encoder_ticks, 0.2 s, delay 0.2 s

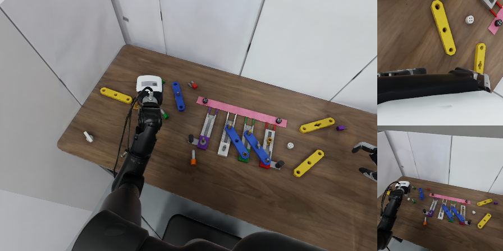R joints -67 -82 118 -11 -1 7 -43, 419 -349 136, 15 32 -94, 79 53 31, 47, tips -49 124 171, -44 187 168, -39 122 101, -55 121 97, -76 122 92. L joints -19 21 3 -20 99 19 -72, 454 356 95, 7 5 -100, 98 20 8, 28, tips 29 132 176, 27 177 174, 27 120 107, 46 120 106, 67 124 106. Camera 56 99 807, 42 13 -90, 31 -95 0
1281,1114,3388,1918,2032,2132,1563,47,-49,124,171,-44,187,168,-39,122,101,-55,121,97,-76,122,92,1829,2288,2086,1821,3169,2262,1232,28,29,132,176,27,177,174,27,120,107,46,120,106,67,124,106

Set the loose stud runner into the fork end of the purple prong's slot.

1281,1114,3388,1918,2032,2132,1563,45,-48,124,171,-45,188,168,-39,122,101,-55,121,97,-76,122,92,1717,2192,2353,2049,3365,2234,1295,25,29,132,176,27,177,174,27,120,107,46,120,106,67,124,106
